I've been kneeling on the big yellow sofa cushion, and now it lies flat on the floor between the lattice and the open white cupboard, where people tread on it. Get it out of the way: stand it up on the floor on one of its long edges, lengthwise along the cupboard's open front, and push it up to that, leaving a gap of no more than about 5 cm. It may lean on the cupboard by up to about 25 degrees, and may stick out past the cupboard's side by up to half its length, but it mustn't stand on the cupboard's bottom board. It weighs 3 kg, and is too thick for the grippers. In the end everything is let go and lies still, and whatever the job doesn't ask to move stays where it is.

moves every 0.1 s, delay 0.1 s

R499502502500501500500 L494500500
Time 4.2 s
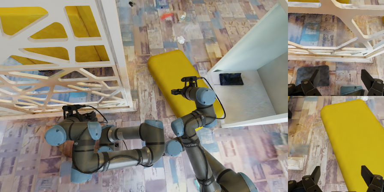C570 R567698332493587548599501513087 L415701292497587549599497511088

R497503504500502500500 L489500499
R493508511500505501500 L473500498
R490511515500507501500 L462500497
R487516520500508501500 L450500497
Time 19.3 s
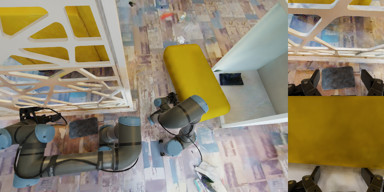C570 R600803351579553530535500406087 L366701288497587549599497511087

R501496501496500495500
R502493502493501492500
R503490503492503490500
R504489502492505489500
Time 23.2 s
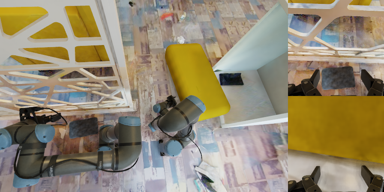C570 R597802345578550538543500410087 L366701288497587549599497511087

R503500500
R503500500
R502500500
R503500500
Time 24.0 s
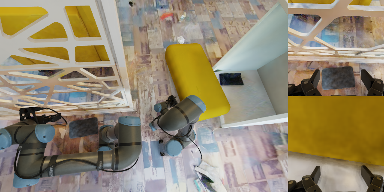C570 R599803345578551537543500410087 L366701288497587549599497511087

R503500500
R502500500
hold
hold
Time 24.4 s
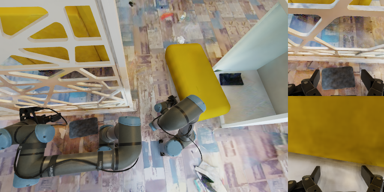C570 R600803345578551537543499410087 L366701288497587549599497511087

hold
R502500500
R502501500
R503501500
R502501500
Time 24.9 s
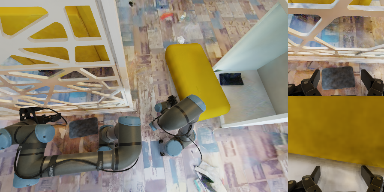C570 R600803345578551537543500410087 L366701288497587549599497511087

R503500500
R503500501
R503500501
hold
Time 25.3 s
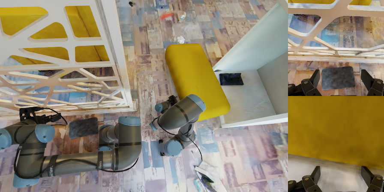C570 R601803346578551537543499410087 L366701288497587549599497511087

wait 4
R501500500
R502500500
R503500501
R503500500
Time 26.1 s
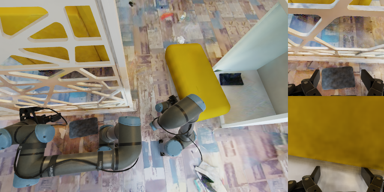C570 R602803346578551537543500410087 L366701288497587549599497511087

R502500500
hold
hold
hold
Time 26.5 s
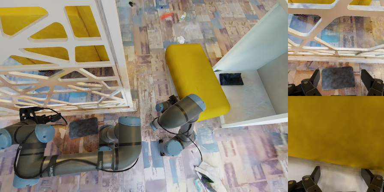C570 R603803346578551537543500410087 L366701288497587549599497511087

hold
R502500500
R503500500
R503500500
R502500500
R503500501
R502500501
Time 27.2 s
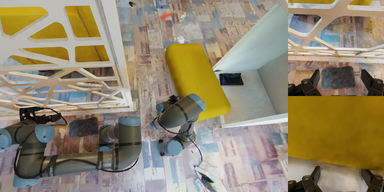C570 R603803346578551537543500410087 L366701288497587549599497511087

hold
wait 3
R500498500
R500496500
R501493500
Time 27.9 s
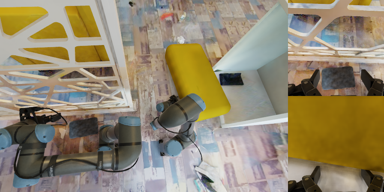C570 R604803346578551536543499410087 L366701288497587549599497511087

R501492501
R502492501
R502494500
R502496500
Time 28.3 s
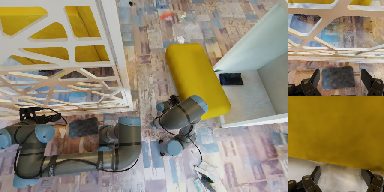C570 R604800346578551537543500410087 L366701288497587549599497511087

R502497500
R502498500
R502498500
R502498500
R502498500
R502498500
R502498500
R501498500
R501498500
R501499500
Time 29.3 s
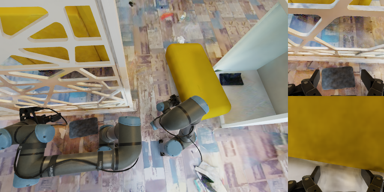C570 R604800346578551536543500410087 L366701288497587549599497511087

R501499500
hold
R502495500
R503491500
R504487500
R504486500
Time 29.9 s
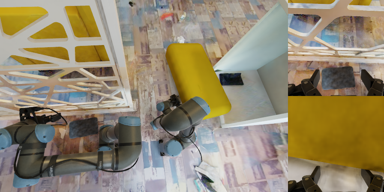C570 R604798347578551537543500410087 L366701288497587549599497511087

R505485500
R506484500
R506484500
R506484500
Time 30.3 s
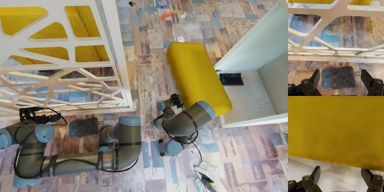C570 R604793347578551537543500410087 L366701288497587549599497511087

R506486500
R500500500
R500500500
R497507499
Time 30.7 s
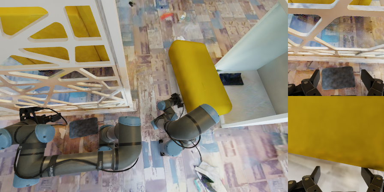C570 R604792347577552536543500410087 L366701288497587549599497511087

R500503500
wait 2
R500500500499500500500
R500500500498500499500
R501501499496500496500
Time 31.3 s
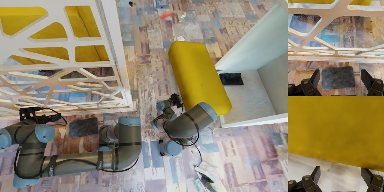C570 R604794346578551536543498410087 L366701288497587549599497511087

R502500499496500493500
R502501499495500491500
R502501500494500491500
R503502500494502492500
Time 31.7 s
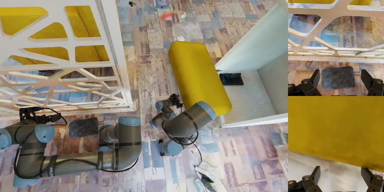C570 R604794346583546532542489410087 L366701288497587549599497511087

R504501500495504493500
R504501499495506493500
R505501499495506493500
R505501499495506493500
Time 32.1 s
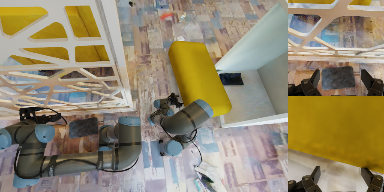C570 R605795346588541524535479409087 L366701288497587549599497511087

R505501499495506494500
R505500499495508495500
R506501499496509496500
R506501498496509496500
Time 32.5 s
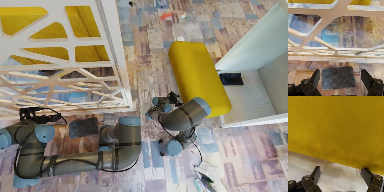C570 R606795346592536514525472407088 L366701288497587549599497511087

R500500500500500500500
R500500500500500500500
R501500500
R502499501
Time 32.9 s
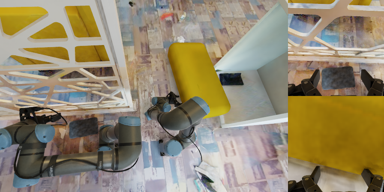C570 R605796346592537515526473407088 L366701288497587549599497511087

R496498500
R496498500
R496499500
hold
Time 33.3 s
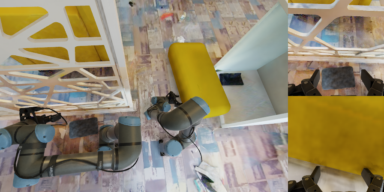C570 R604796346592536515526472407087 L366701288497587549599497511087

hold
hold
R497500500
R494500500501501501500
R487500500503503502500
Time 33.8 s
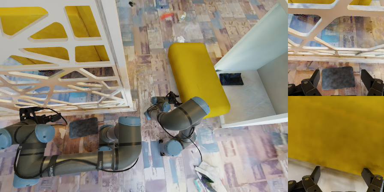C570 R603796346592537515526473407087 L366701288497587549599497511087

R481500500504505503500
R479501508505507503500
R482502515506508504500
R487504528508510505500
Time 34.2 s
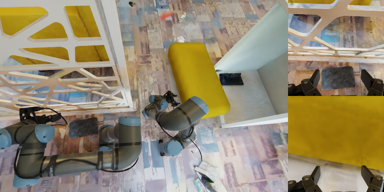C570 R596796348591540510520480404087 L366701288497587549599497511087

R492506534508511506500
R494507540508511505500
R494507539508511505500
R497508535508510505500
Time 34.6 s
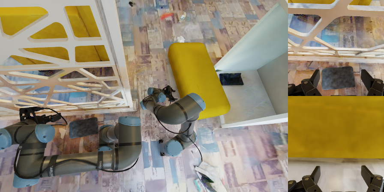C570 R593798362589545503508491401087 L366701288497587549599497511087

R499509531507509505500
R504510523505507503500
R505509518504505502500
R506507510502503501500
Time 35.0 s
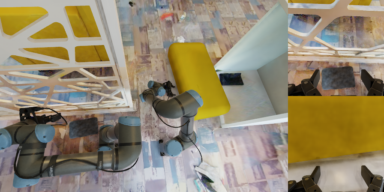C570 R593801371587549498498499400087 L366701288497587549599497511087

R503505507
R502503502
R501502501
hold
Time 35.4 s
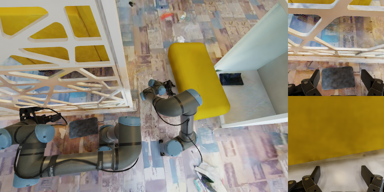C570 R594802373587550498497500400087 L366701288497587549599497511087

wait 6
R502501500
R503501500
R506502501
R507503501
R508503501
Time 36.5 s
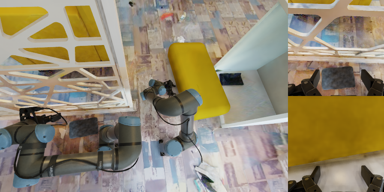C570 R596802373587550497497500400087 L366701288497587549599497511087

R507503501
R507502501
R507501501
R505500500
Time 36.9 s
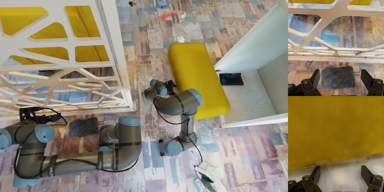C570 R598803374587550497497500400087 L366701288497587549599497511087

R505500500
R505500501
R505500501
R504501502500501501500
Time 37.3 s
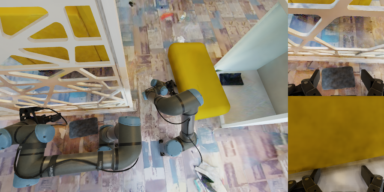C570 R600803374587550497497500400087 L366701288497587549599497511087

R504500503
R504500504
R503499502
R503499502501501499500
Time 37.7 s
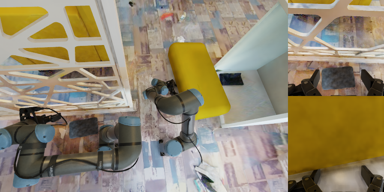C570 R601803375586551496496499400087 L366701288497587549599497511087

R503499502
R503499503
R503500503
R503499503
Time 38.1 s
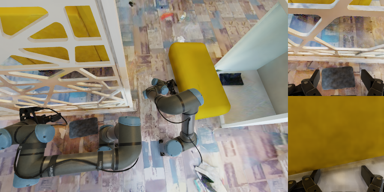C570 R602804376586550496495500400087 L366701288497587549599497511087

R503499502
R502499502500501500500
R503499502
R503499502
